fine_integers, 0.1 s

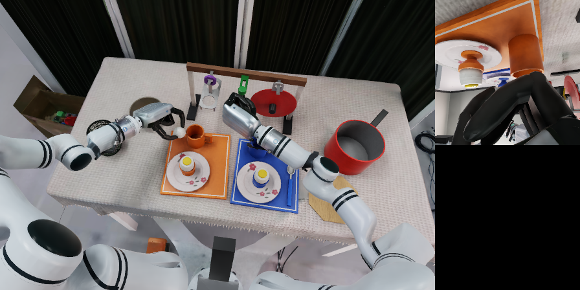R 510 3 185, 86 -5 -51, 7 100 2, 21, tips -20 102 110, -40 121 135, -37 79 86, -44 88 62, -63 86 55. L 416 180 106, -18 -76 -62, 96 -28 7, 33, tips 5 93 116, 25 121 142, 24 83 82, 40 84 70, 57 81 61. Camera 5 1 834, 47 7 -88, 15 -99 0
51028,321,18475,833,20987,-165,2053,-1987,10233,10993,-4033,12058,13470,-3692,7891,8614,-4412,8758,6193,-6329,8578,5469,41640,18034,10577,19488,14200,-8777,3299,534,9269,11582,2498,12102,14198,2421,8317,8180,3986,8391,6984,5709,8143,6074

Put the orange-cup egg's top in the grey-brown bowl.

51011,331,18485,832,20994,-174,0,-2017,10203,11063,-4027,11994,13452,-3692,7891,8614,-4416,8756,6201,-6335,8578,5479,44467,20121,10084,18994,15313,-7713,0,540,9257,11606,2498,12098,14197,2415,8322,8164,3988,8389,6990,5711,8142,6078
